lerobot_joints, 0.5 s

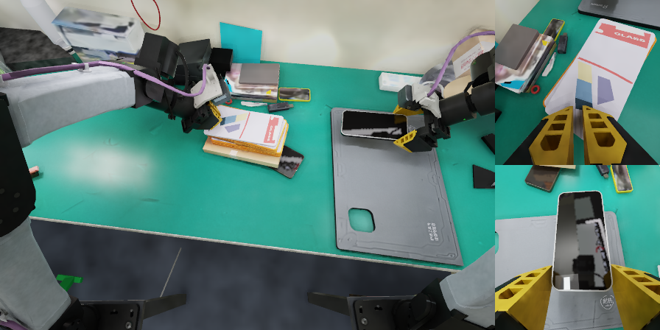R joints -22 121 94 -67 -35 -102, 394 -365 89, 16 55 -82, 98 -20 5, 71. L joints -18 121 86 -27 34 49, 438 69 79, 20 -66 -73, -97 -26 -3, 7. Camera 71 -1 568, 43 -1 -90, -1 -100 0
{"right_j1.pos": -21.6, "right_j2.pos": 120.6, "right_j3.pos": 93.7, "right_j4.pos": -66.8, "right_j5.pos": -34.9, "right_j6.pos": -101.9, "right_grip.pos": 77, "left_j1.pos": -18.1, "left_j2.pos": 121.1, "left_j3.pos": 86.2, "left_j4.pos": -26.8, "left_j5.pos": 34.2, "left_j6.pos": 48.6, "left_grip.pos": 8}

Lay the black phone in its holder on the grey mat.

{"right_j1.pos": -21.4, "right_j2.pos": 125.3, "right_j3.pos": 94.5, "right_j4.pos": -69.2, "right_j5.pos": -39.7, "right_j6.pos": -103.4, "right_grip.pos": 33, "left_j1.pos": -18.0, "left_j2.pos": 121.9, "left_j3.pos": 85.3, "left_j4.pos": -29.0, "left_j5.pos": 32.6, "left_j6.pos": 48.2, "left_grip.pos": 7}
